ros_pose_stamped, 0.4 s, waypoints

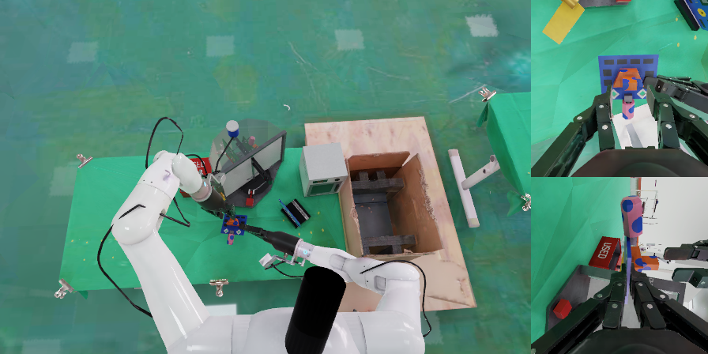R 381 147 165, 41 87 -26, 8 25 97, 4. L 408 200 226, -8 -25 -97, -17 -95 26, 43. Camera 53 59 1468, 38 0 -93, -2 -100 -1
right_pose: {position: {x: 0.3814, y: 0.1469, z: 0.1655}, orientation: {x: 0.159, y: 0.777, z: 0.592, w: 0.144}}
right_gripper: {position: 0.0039}
left_pose: {position: {x: 0.4075, y: 0.1998, z: 0.2264}, orientation: {x: 0.987, y: -0.089, z: -0.028, w: 0.128}}
left_gripper: {position: 0.0427}

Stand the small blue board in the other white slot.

right_pose: {position: {x: 0.3811, y: 0.1460, z: 0.1643}, orientation: {x: 0.159, y: 0.777, z: 0.591, w: 0.144}}
right_gripper: {position: 0.0000}
left_pose: {position: {x: 0.4052, y: 0.1905, z: 0.1942}, orientation: {x: 0.987, y: -0.089, z: -0.026, w: 0.128}}
left_gripper: {position: 0.0438}
